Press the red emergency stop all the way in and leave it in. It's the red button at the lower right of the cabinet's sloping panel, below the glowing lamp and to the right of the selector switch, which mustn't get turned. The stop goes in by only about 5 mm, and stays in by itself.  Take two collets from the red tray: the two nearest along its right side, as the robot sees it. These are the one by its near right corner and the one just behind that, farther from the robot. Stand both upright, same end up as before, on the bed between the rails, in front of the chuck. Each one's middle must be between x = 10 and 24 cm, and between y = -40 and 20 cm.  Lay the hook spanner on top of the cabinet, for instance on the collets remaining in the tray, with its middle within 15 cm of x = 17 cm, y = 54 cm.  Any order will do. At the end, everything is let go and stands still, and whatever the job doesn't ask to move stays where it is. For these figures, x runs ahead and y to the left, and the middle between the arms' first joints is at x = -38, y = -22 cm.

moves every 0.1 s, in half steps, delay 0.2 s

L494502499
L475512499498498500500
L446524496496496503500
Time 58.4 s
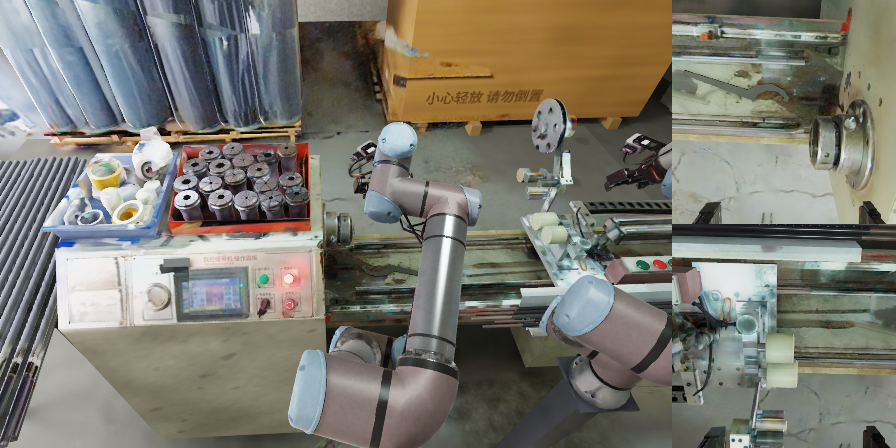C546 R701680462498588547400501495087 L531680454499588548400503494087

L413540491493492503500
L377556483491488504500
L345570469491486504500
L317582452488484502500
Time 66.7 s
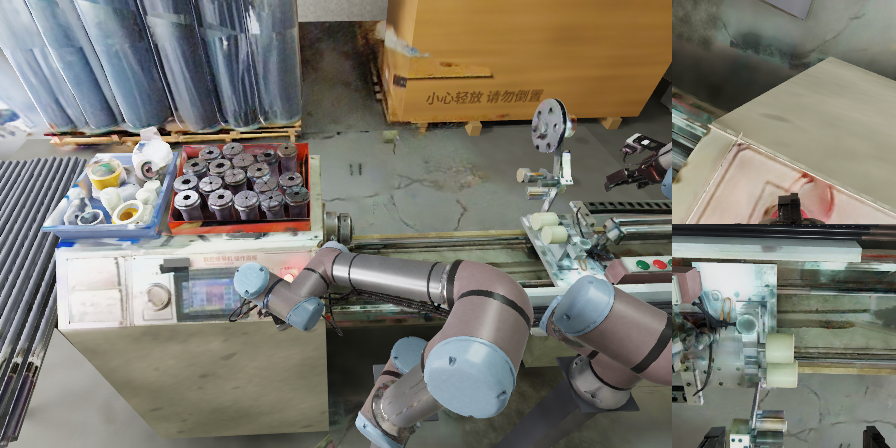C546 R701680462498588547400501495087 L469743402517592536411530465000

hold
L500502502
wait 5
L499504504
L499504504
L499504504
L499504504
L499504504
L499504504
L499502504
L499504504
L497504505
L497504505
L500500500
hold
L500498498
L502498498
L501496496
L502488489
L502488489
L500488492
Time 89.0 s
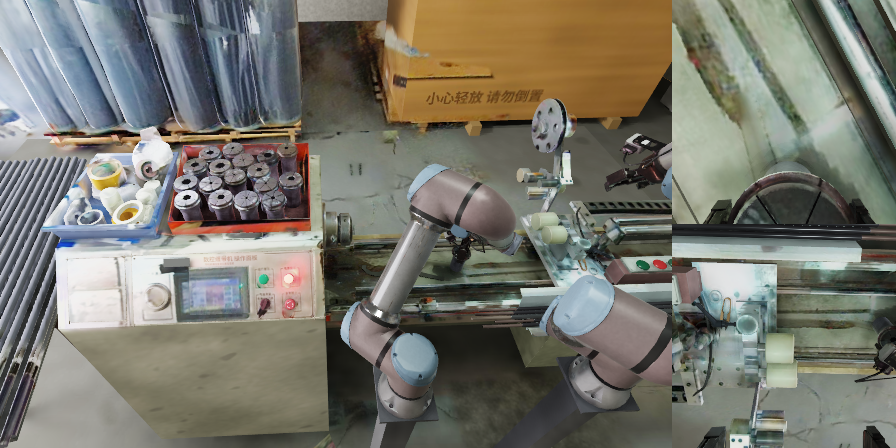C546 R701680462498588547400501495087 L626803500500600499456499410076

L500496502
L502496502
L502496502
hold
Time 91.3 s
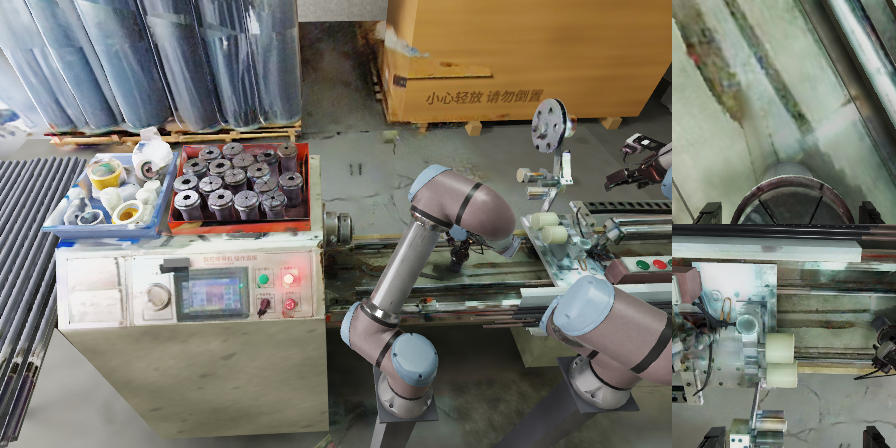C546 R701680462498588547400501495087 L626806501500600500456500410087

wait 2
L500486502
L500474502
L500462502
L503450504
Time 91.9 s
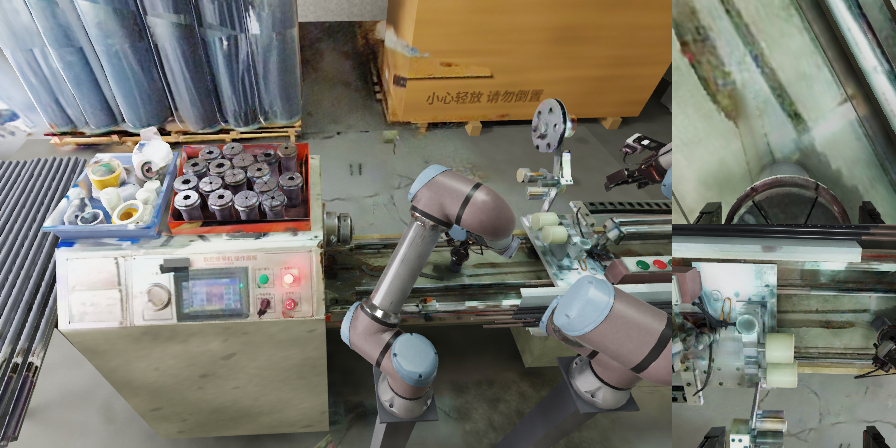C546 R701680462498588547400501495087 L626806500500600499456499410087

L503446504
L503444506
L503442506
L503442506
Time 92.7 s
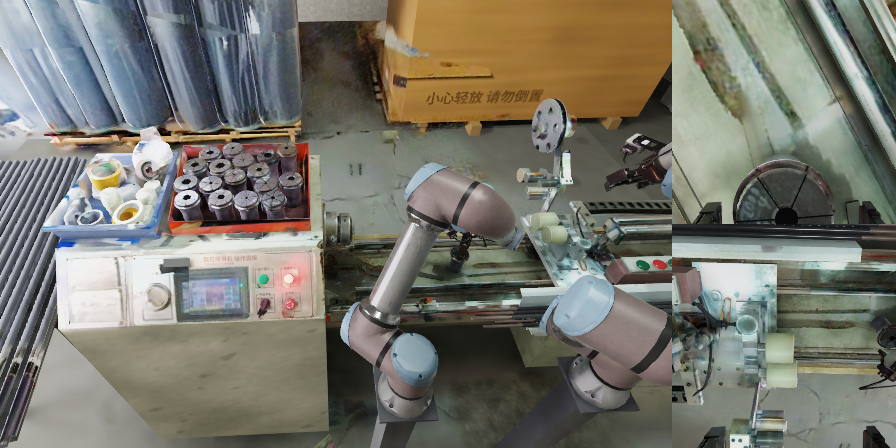C546 R701680462498588547400501495087 L625796500500600499456499410087

L505488503
L505490503
L503492504
L503494504
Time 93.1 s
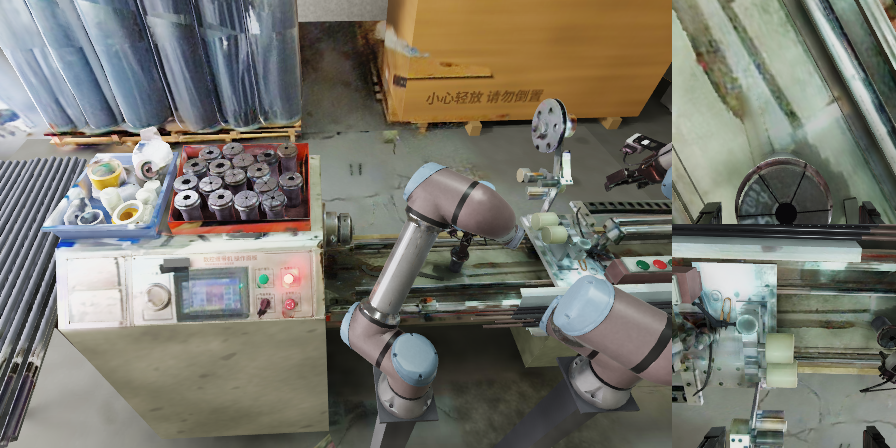C546 R701680462498588547400501495087 L625795500500600499456499410087

hold
hold
hold
hold
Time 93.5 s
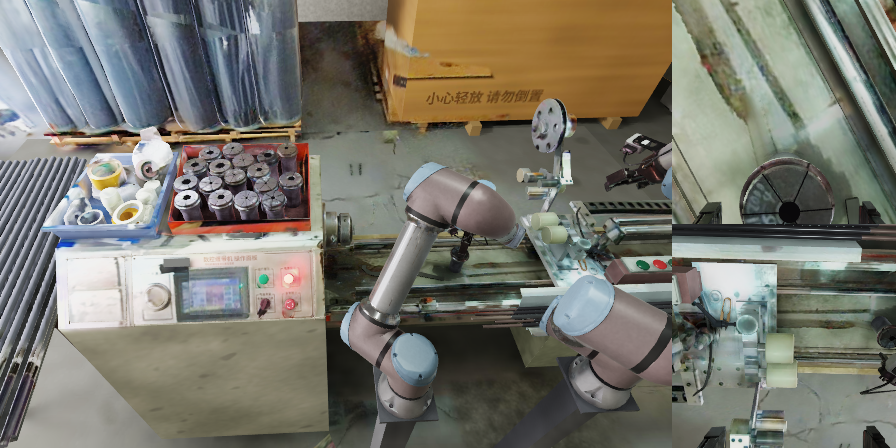C546 R701680462498588547400501495087 L626793500500600500456500410087

hold
L464506505500498500500
L376510514500490500500
L264518513500480500500
L280516510500480500500
L218518494500474500500
L284514489500480500500
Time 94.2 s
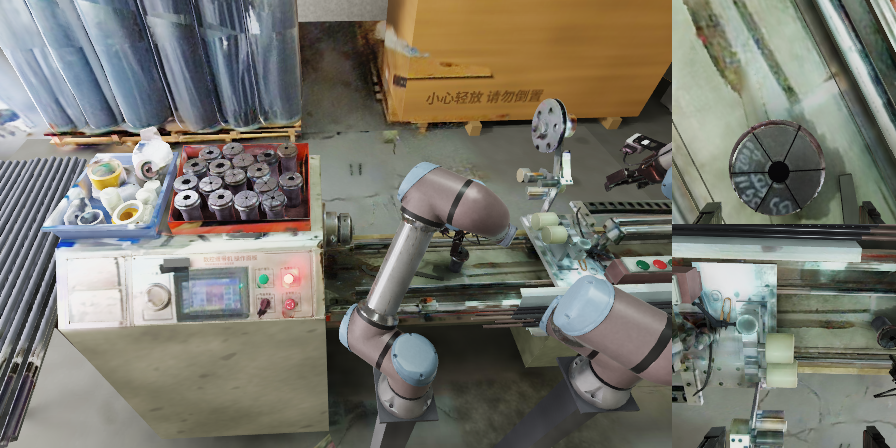C546 R701680462498588547400501495087 L610795502500600500460500408087

L260516473500478500500
L292514467500480500500
L344510471500486500500
L398506477500490500500
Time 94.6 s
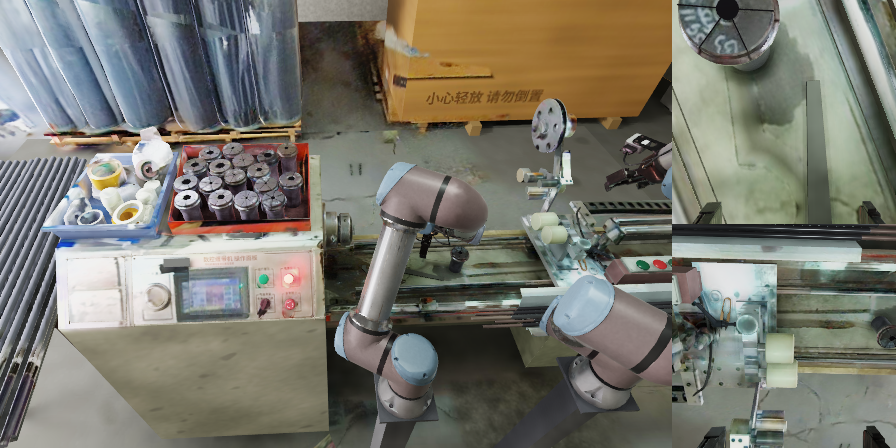C546 R701680462498588547400501495087 L585796501500600500468500405087

L444504484
L472502491
L487502494
L493502497
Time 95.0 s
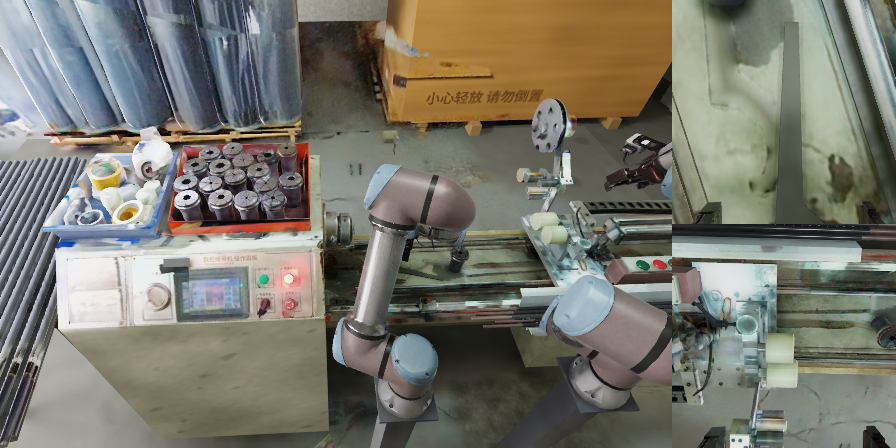C546 R701680462498588547400501495087 L569797499500600500472500404087

L496500499
hold
hold
hold
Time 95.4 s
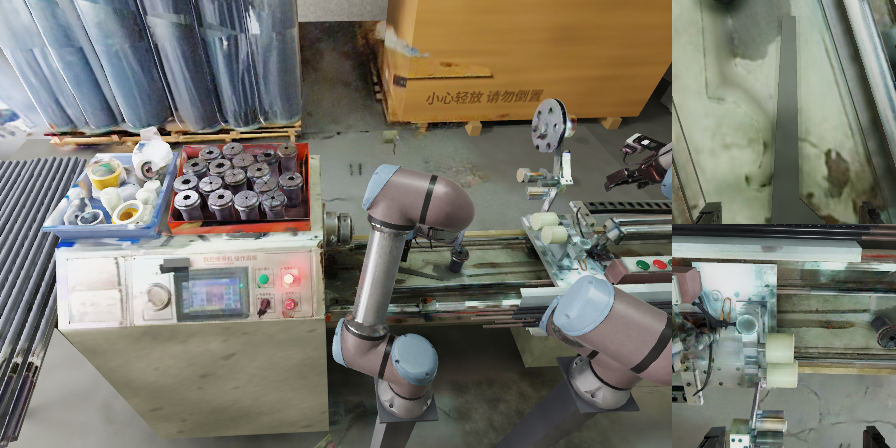C546 R701680462498588547400501495087 L568797498500600500473500404087

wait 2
L502512500500500500460
L502524500500500500460
L502536500500500500460
L500548498
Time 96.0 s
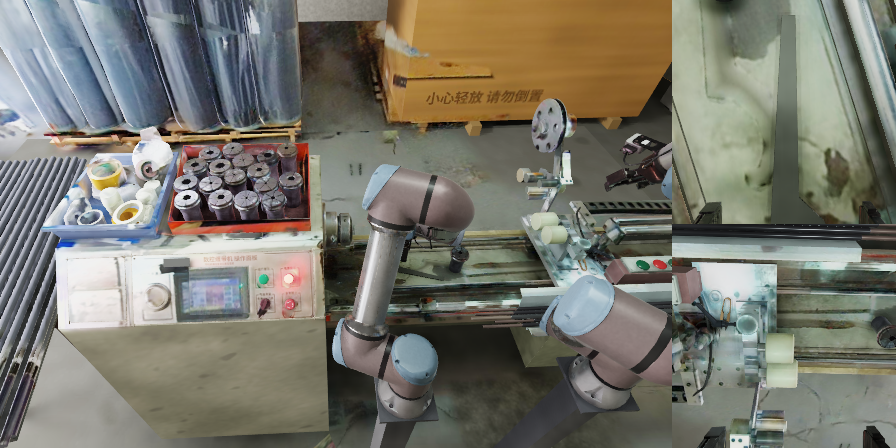C546 R701680462498588547400501495087 L568797498500600500473500404087

L500546498500500500472
L500548498500500500487
L500548498
L500550498
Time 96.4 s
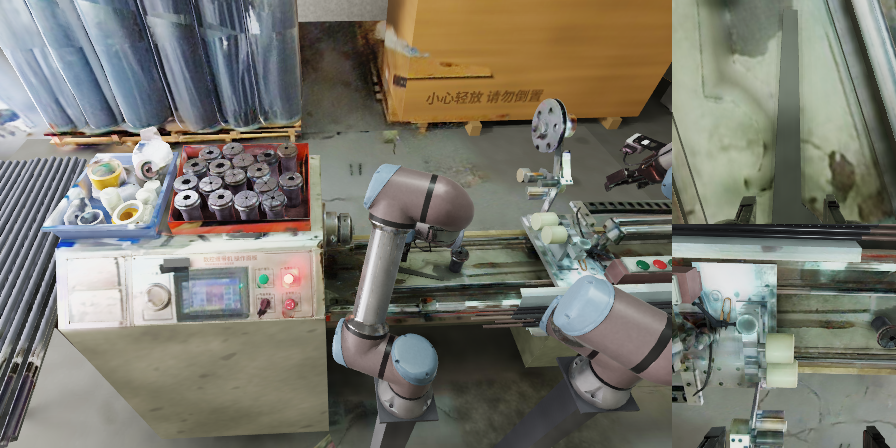C546 R701680462498588547400501495087 L569802498500600500473500404046

L500550498
L498548498
L498544498
L498542498
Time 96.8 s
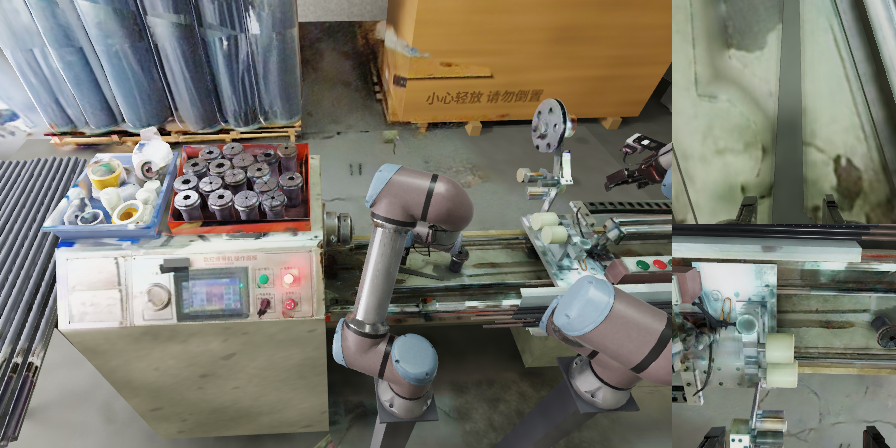C546 R701680462498588547400501495087 L569808498500600500473501404045

L498540498
L498538498
L498534498
L500532498
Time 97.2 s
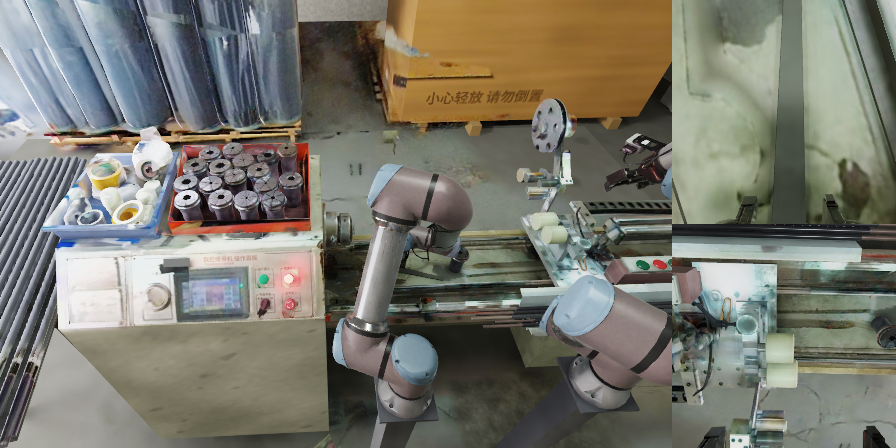C546 R701680462498588547400501495087 L568812498500600500473501404045

L500528498
L500526498
L500524498
L500522498
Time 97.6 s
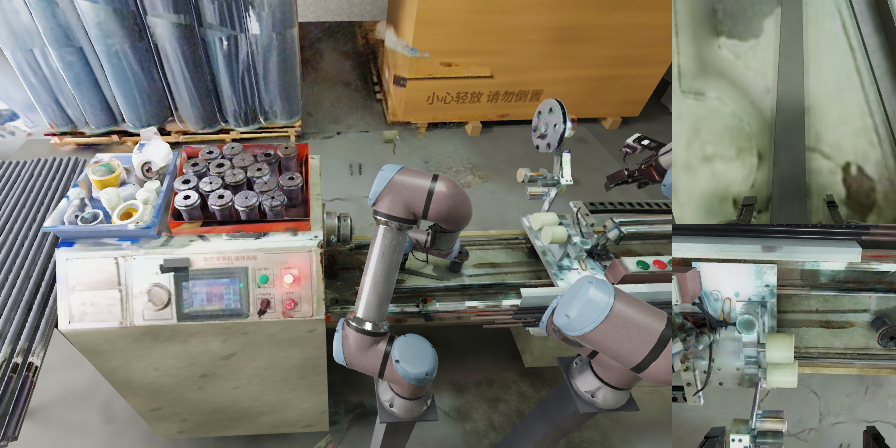C546 R701680462498588547400501495087 L568815498500600500473500404045

L500520500
L500518500
L500516500
L500514500
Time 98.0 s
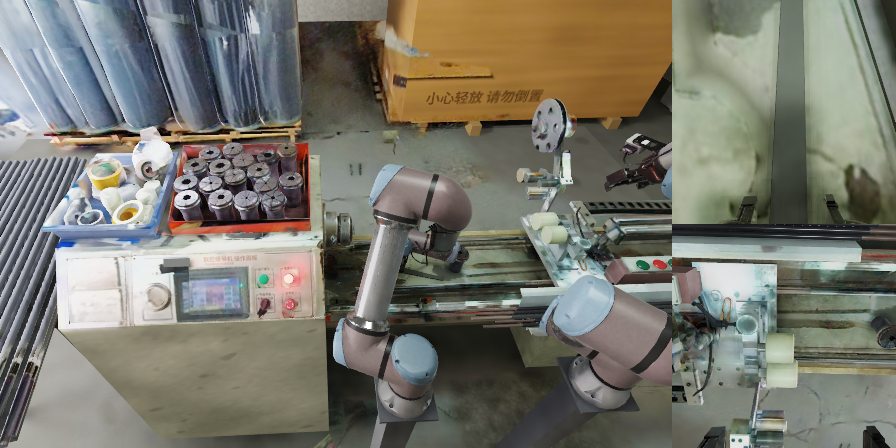C546 R701680462498588547400501495087 L568817498500600500473500404045

L500514500
L500512500
L500512500
L500512500
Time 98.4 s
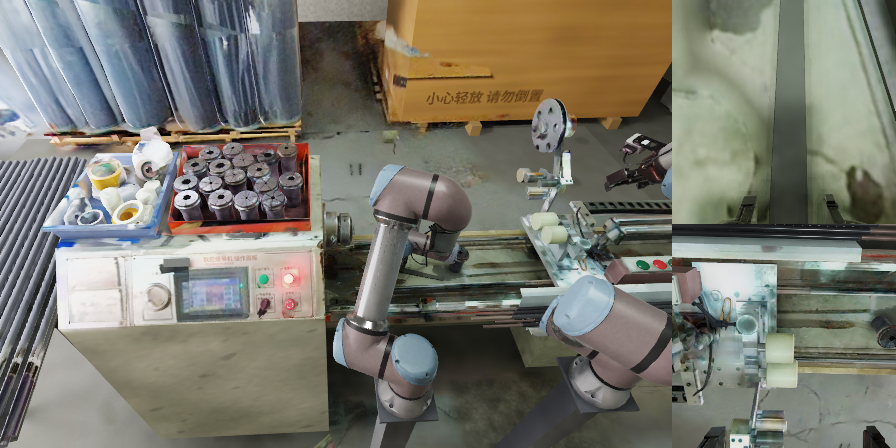C546 R701680462498588547400501495087 L568819498500600500473500404045

L500512500
L500512500
L500512500
L500512500
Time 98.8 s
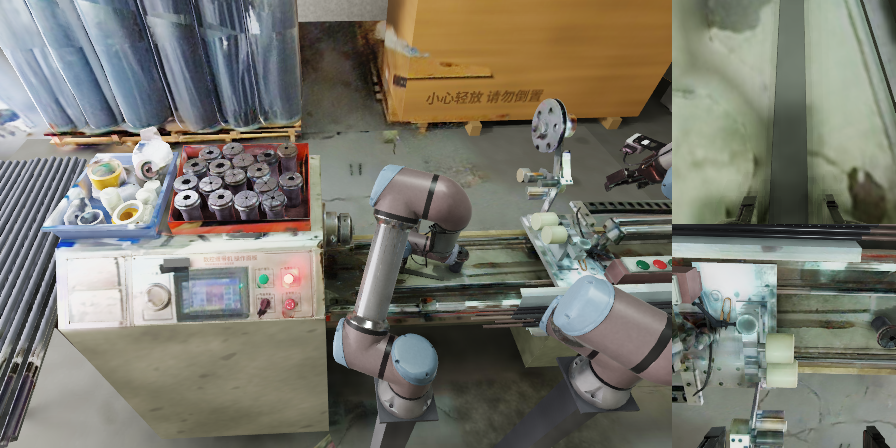C546 R701680462498588547400501495087 L568820498500600500473500404045

L500512500
L500512500
L500510500
L500508500500500500460
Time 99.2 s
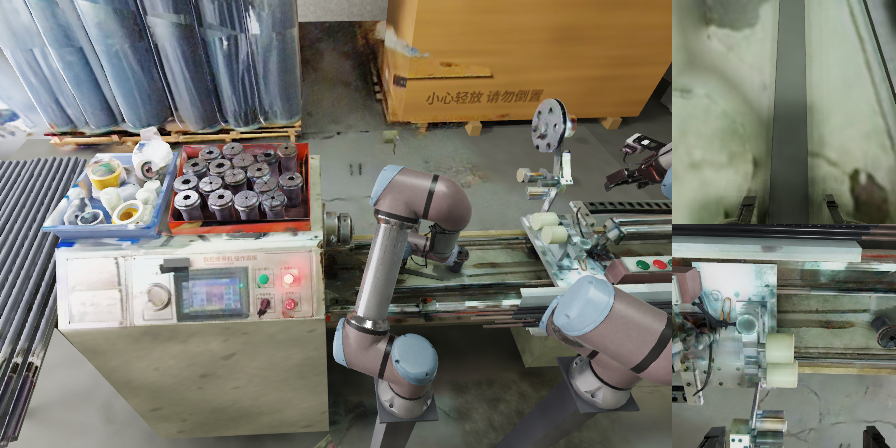C546 R701680462498588547400501495087 L568821498500600500473500404045

L500506500500500500460
L500504500500500500460
L500504500
L500502500500500500468
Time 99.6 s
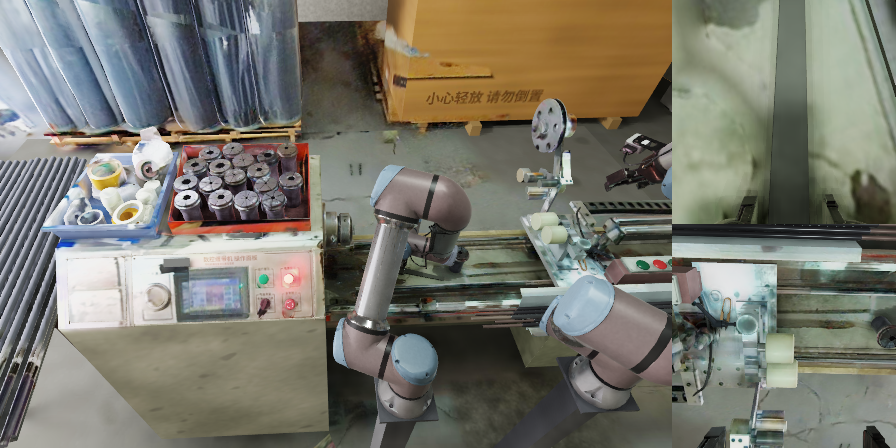C546 R701680462498588547400501495087 L568821498500600500473500404038

L500502500498500500471
L498502498498500502471
L498502498498500502471
L500500500500500500490
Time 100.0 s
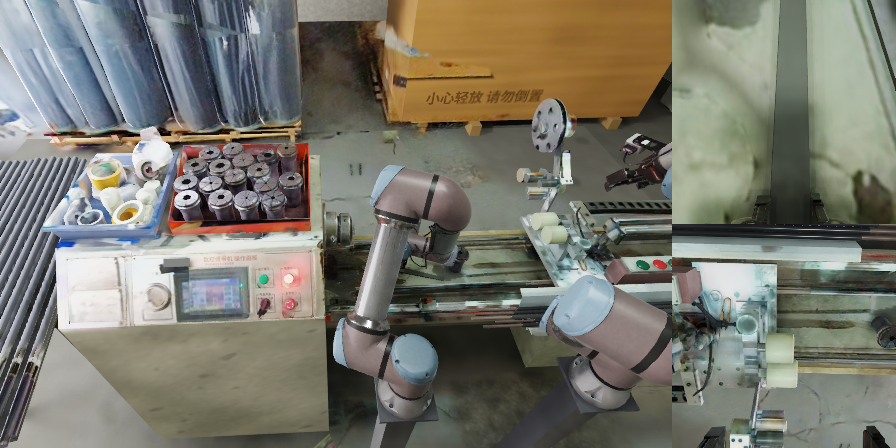C546 R701680462498588547400501495087 L568822498500600500473500404028

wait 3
L500488500
L500476498
L500464498
L500452498
L500448498
L500448498
L500446498
L498448498
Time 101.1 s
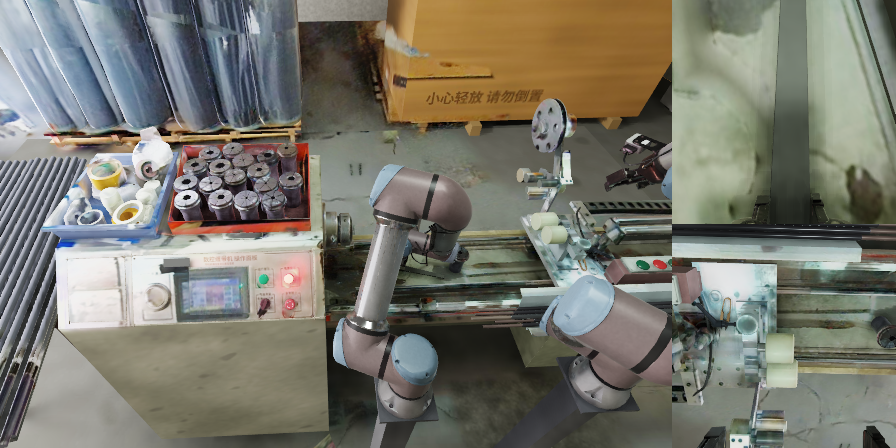C546 R701680462498588547400501495087 L568816498500600500473500404028

L498458498
L500470498
L500482500
L500488500
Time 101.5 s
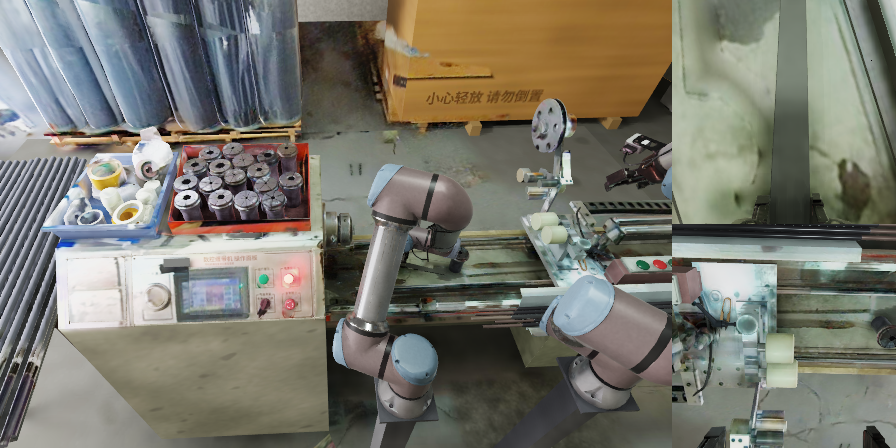C546 R701680462498588547400501495087 L568812498500600500473500404028

L500492500
L500494500
L500496500
hold
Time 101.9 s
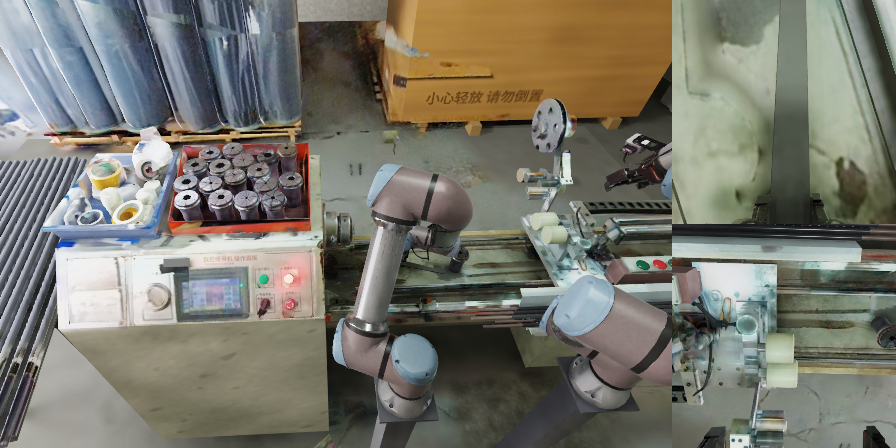C546 R701680462498588547400501495087 L568810498500600500473500404028

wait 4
L498496502500498500490
L496480511500490500490
L492454524500480500490
L489420539500466500490
L484384552500452500490
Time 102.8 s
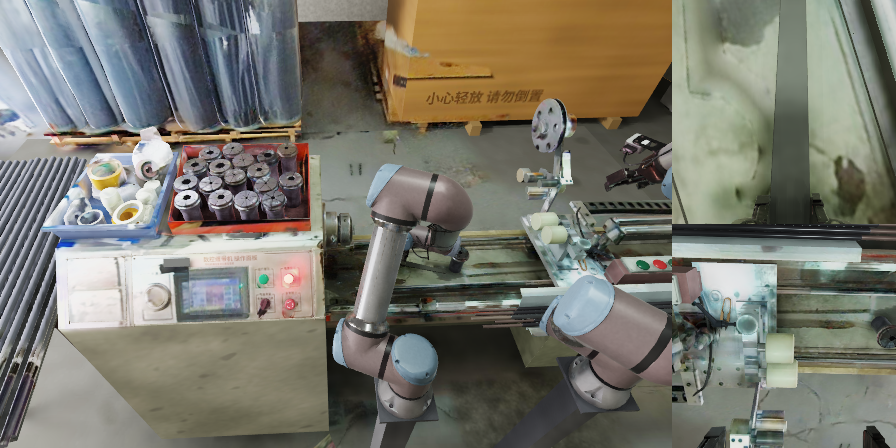C546 R701680462498588547400501495087 L568809498500600500475500403028

L475348560500440500490
L465312562500428500490
L453276560500418500490
L442244550500408500490
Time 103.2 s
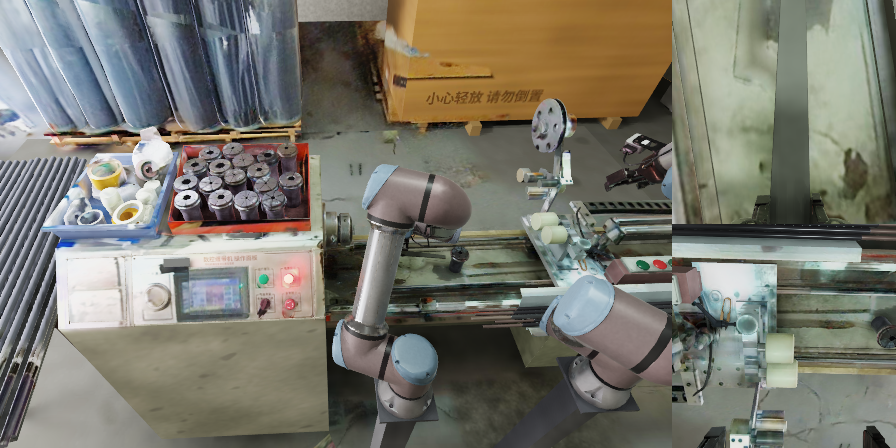C546 R701680462498588547400501495087 L566794505500600500495500400028

L452294534500428500490
L443276519500422500490
L435256500500418500490
L446302496500434500490
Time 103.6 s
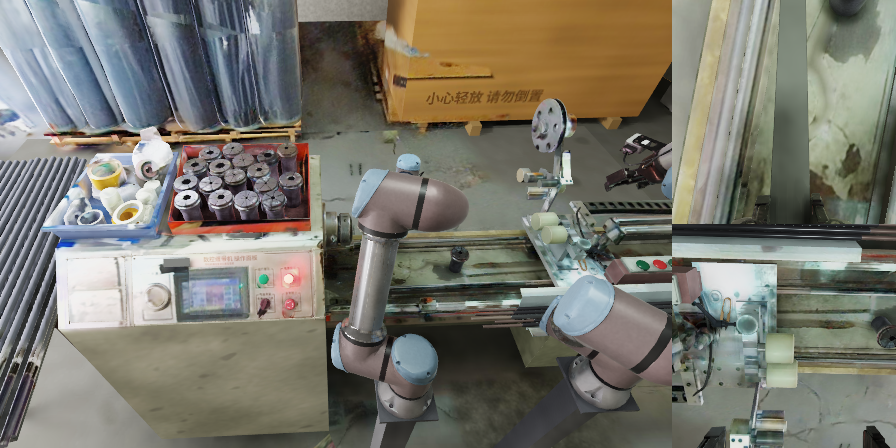C546 R701680462498588547400501495087 L560767510500600500529500404028

L435274478500424500490
L426252457500418500490
L439300461500434500490
L431276438500426502490
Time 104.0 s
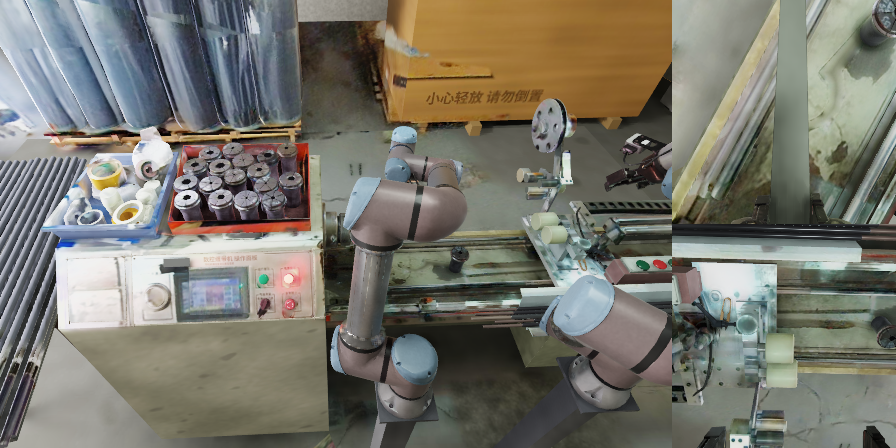C546 R701680462498588547400501495087 L552741509500600500557500418028

L425266417500422502490
L439312428500438502490
L433298407500432500490
L432298391500432500490
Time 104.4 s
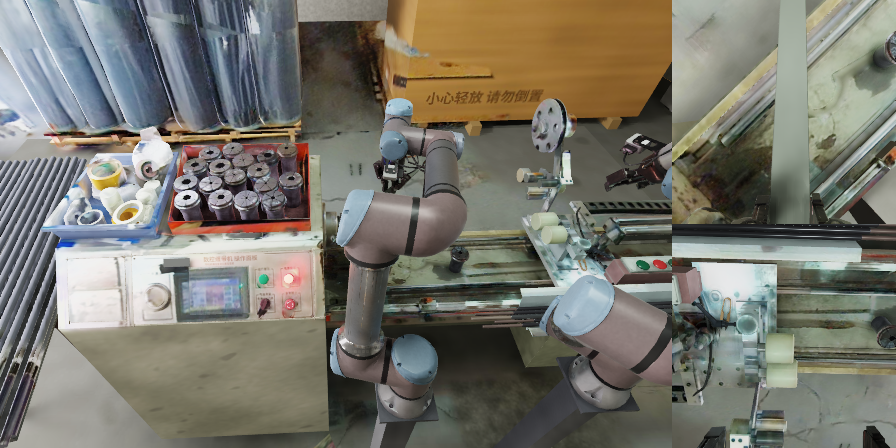C546 R701680462498588547400501495087 L544714502500600500579500439028

L431294375500428500490
L433300364500430500490
L442322369500436500490
L451356385502446500490
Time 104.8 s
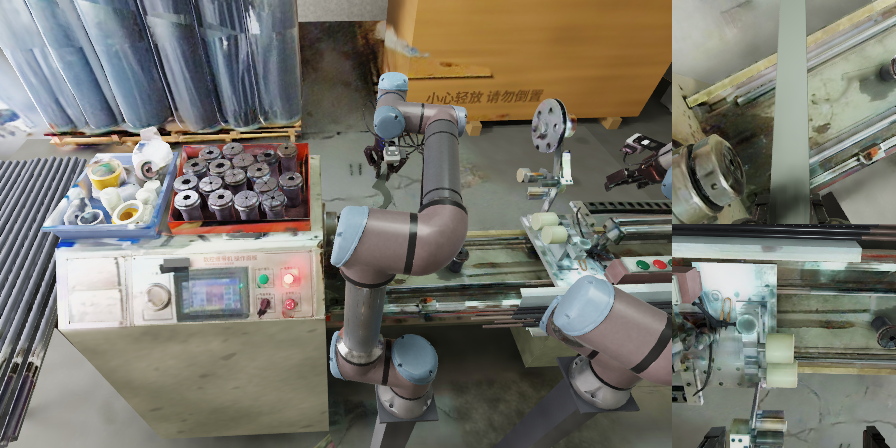C546 R701680462498588547400501495087 L536691489500600499593500464028

L464394411502460500490
L476432441502474500490
L487460466500486500490
L493480483500492500490
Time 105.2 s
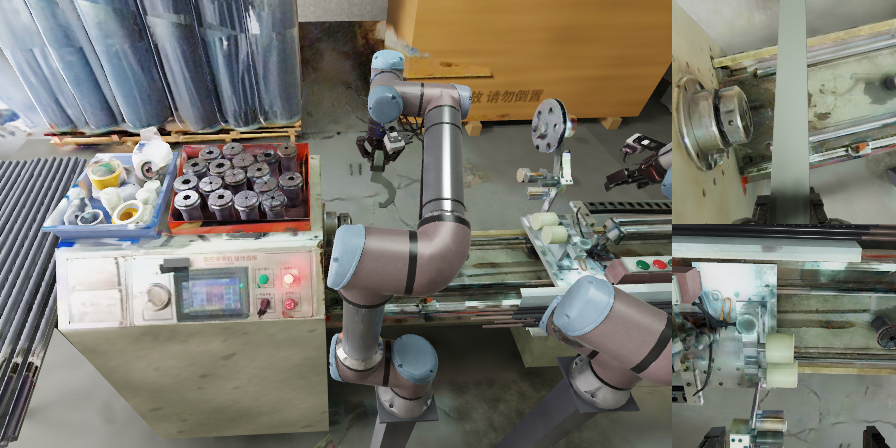C546 R701680462498588547400501495087 L530674476500600500599500484028

L497490493
L500494498
hold
hold
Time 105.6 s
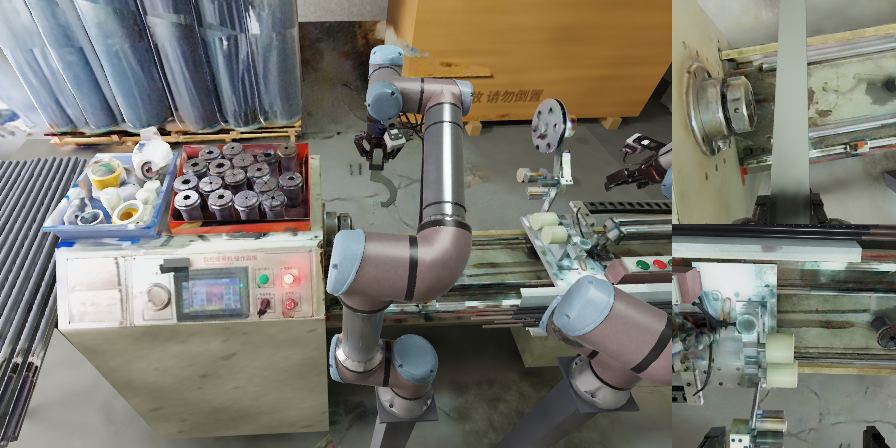C546 R701680462498588547400501495087 L530672474500600500599500487028

hold
hold
L487500509
L454496527
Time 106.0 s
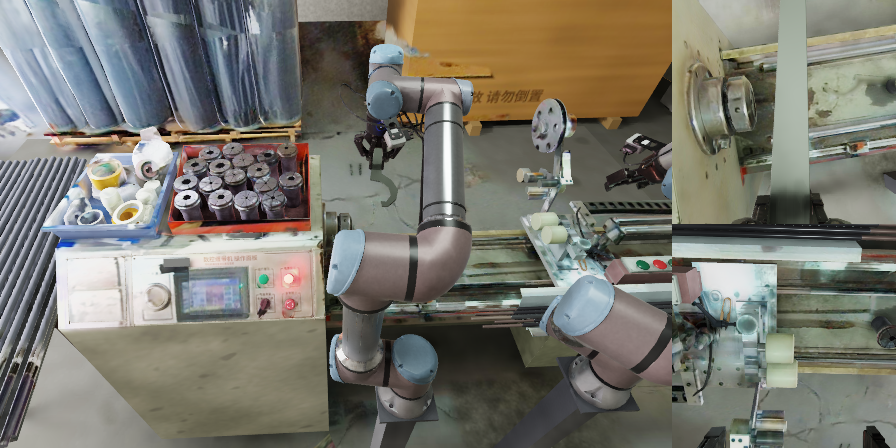C546 R701680462498588547400501495087 L530671474500600500599500488028

L400492554
L332490580
L258492596
L291496577
L238506569
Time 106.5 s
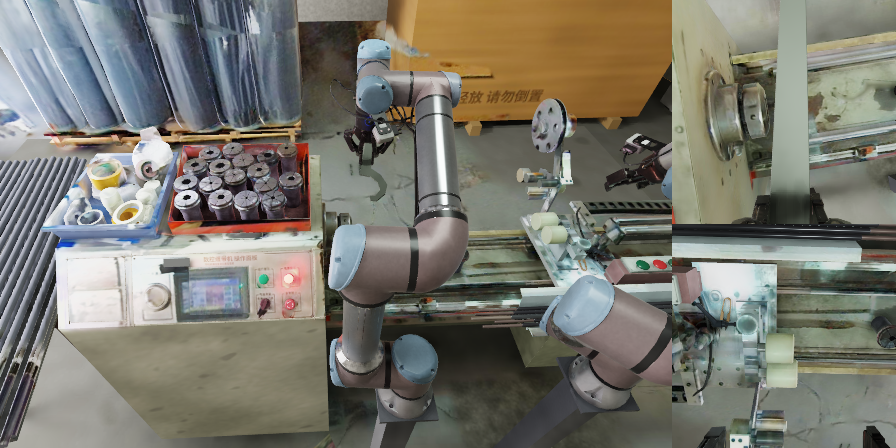C546 R701680462498588547400501495087 L516670481500600500599500488028

L303508545
L246520533
L197532512
L246530503
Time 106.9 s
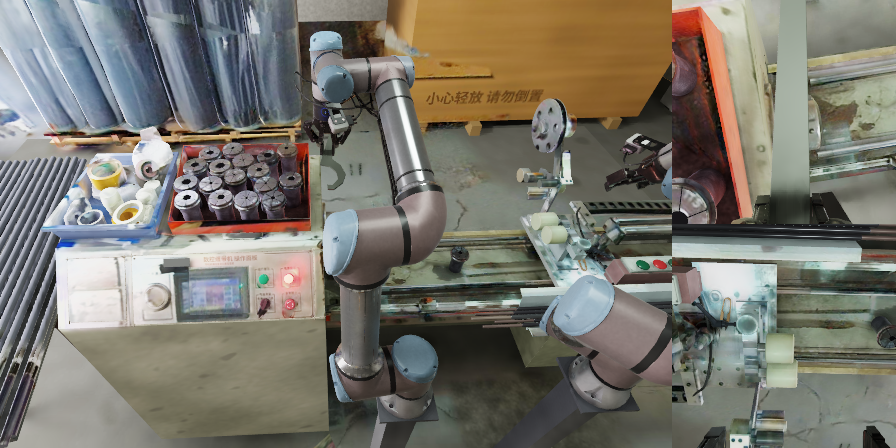C546 R701680462498588547400501495087 L492670488500600500599500488028

L215540478
L291534475
L276542458
L286544448
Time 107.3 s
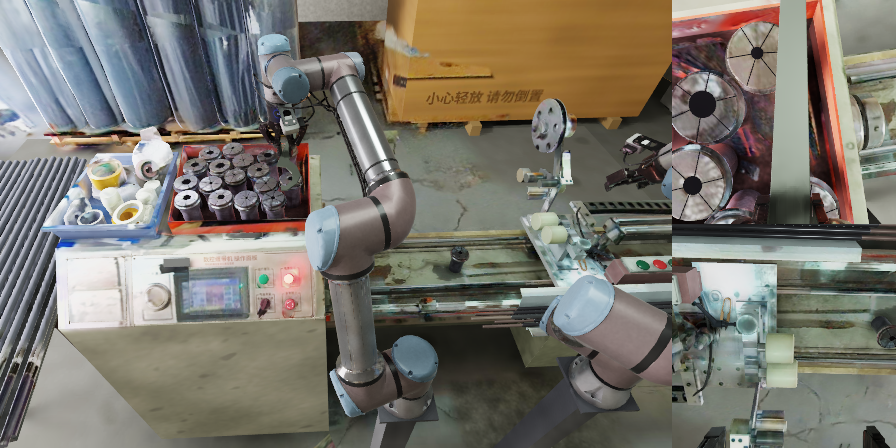C546 R701680462498588547400501495087 L459673489500600500599500488028

L315540448
L366532459
L417522473
L456514484
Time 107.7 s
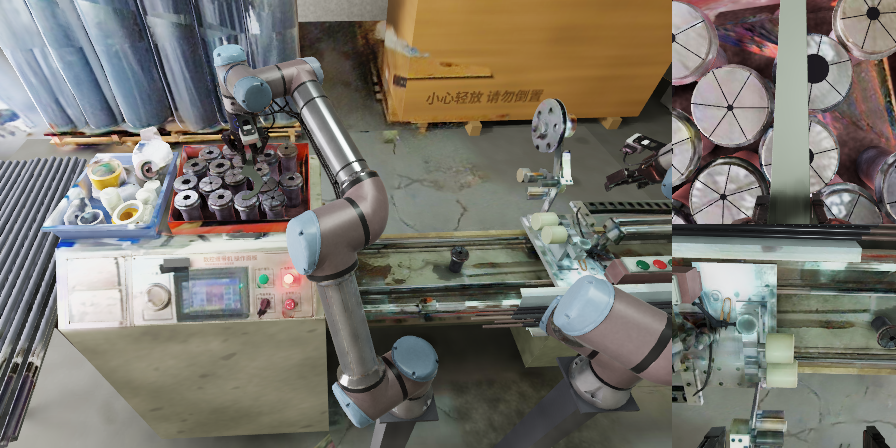C546 R701680462498588547400501495087 L432677483500600500599500488028

L478510494
L489506498
L494506499
L498504500
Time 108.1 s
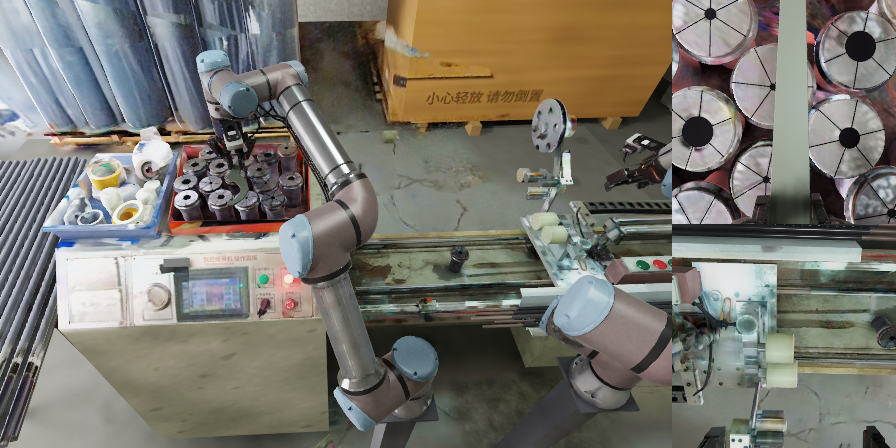C546 R701680462498588547400501495087 L427679481500600500599500488028

hold
hold
hold
hold
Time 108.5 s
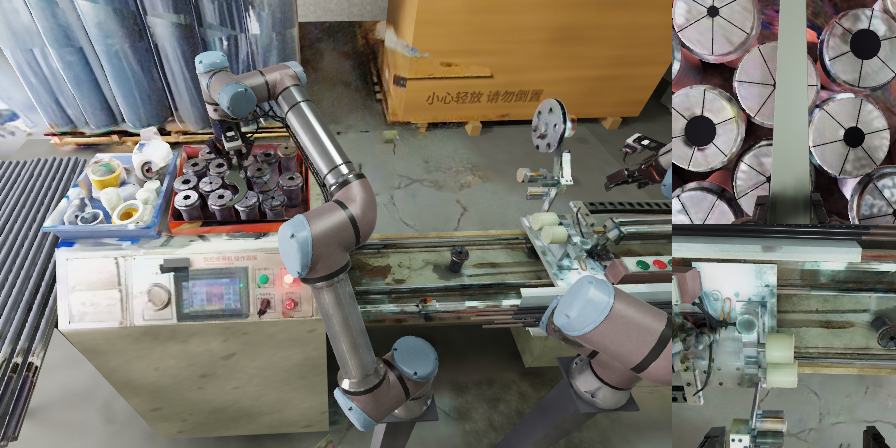C546 R701680462498588547400501495087 L426679481500600500599500487028

L502512500
L502524500
L500534500
L502530500
L502528500
L502522500
L502514500
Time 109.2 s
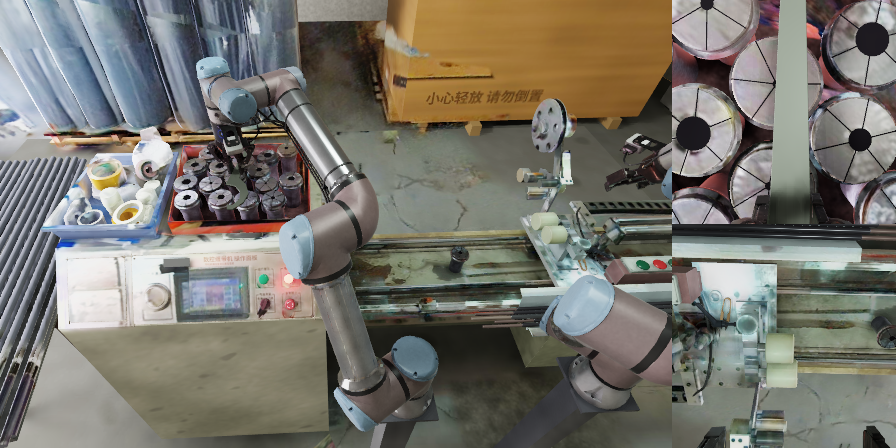C546 R701680462498588547400501495087 L426683482501600499599499487028

L502508500500500502526
L502502498500500502526
L500498498500500502526
L500496498500500502526
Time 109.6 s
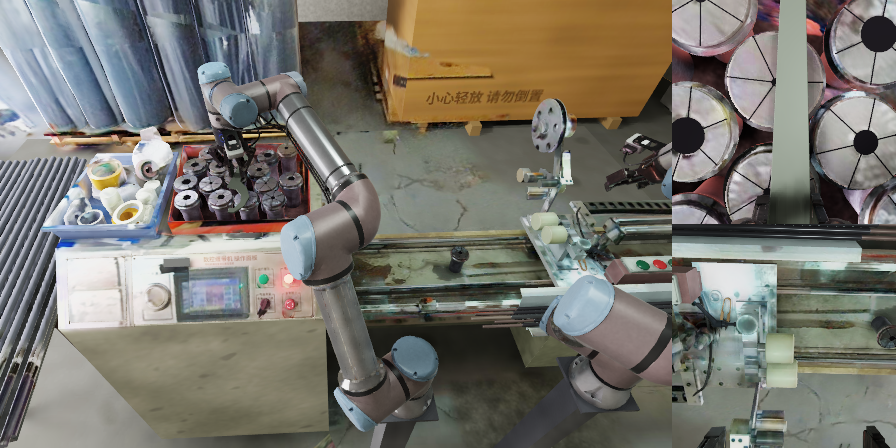C546 R701680462498588547400501495087 L427686482501600499599499487028

L500496498500500500520
L500496500500500500506
hold
hold
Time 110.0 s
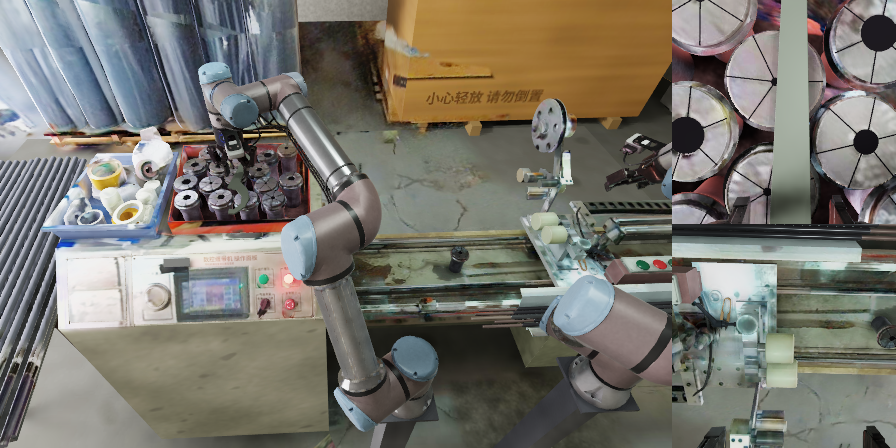C546 R701680462498588547400501495087 L427686481500600499599500487054

hold
hold
hold
L500504500
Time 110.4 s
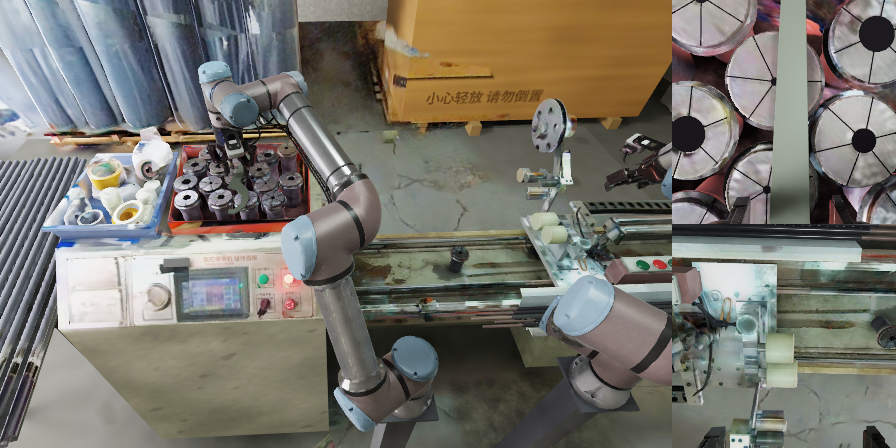C546 R701680462498588547400501495087 L427685481500600500599500487054

L500506500
L500492500500500500533
L500480500500500500533
L500468500500500500533
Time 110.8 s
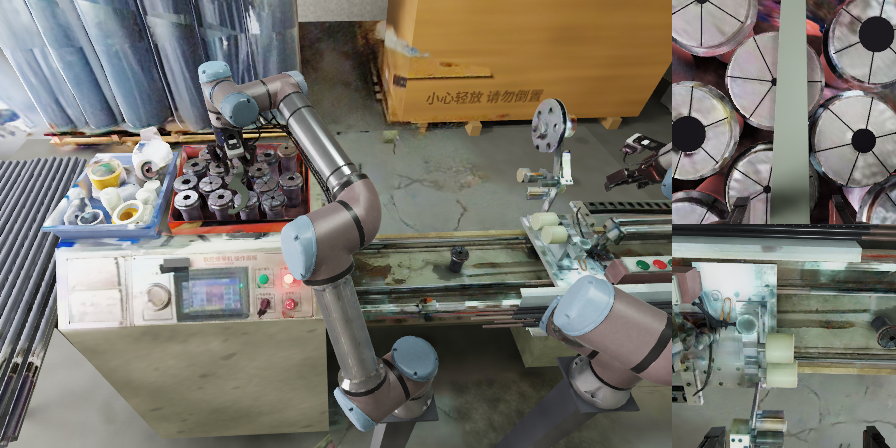C546 R701680462498588547400501495087 L427685481500600500599500487054

L500458500500500500533
L500464500500500500519
L500462500500500500505
L500460500
